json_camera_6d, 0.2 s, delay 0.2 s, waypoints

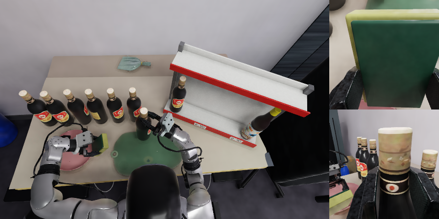R -81 23 681, -85 -52 -2, 45 -76 47, 27. L -283 157 775, 67 16 72, 28 85 -45, 57. Camera 855, 8 -49 -87
{"right": {"position": [-0.081, 0.023, 0.681], "rotation": [0.266, -0.392, -0.881, 0.452, -0.756, 0.473], "gripper": 0.027}, "left": {"position": [-0.283, 0.157, 0.775], "rotation": [0.683, -0.509, -0.523, 0.284, 0.845, -0.453], "gripper": 0.057}}

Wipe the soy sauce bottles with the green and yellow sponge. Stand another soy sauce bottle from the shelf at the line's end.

{"right": {"position": [-0.052, -0.075, 0.725], "rotation": [0.230, -0.278, -0.933, 0.772, -0.531, 0.349], "gripper": 0.000}, "left": {"position": [-0.344, 0.153, 0.774], "rotation": [0.917, -0.356, -0.182, 0.246, 0.862, -0.443], "gripper": 0.016}}
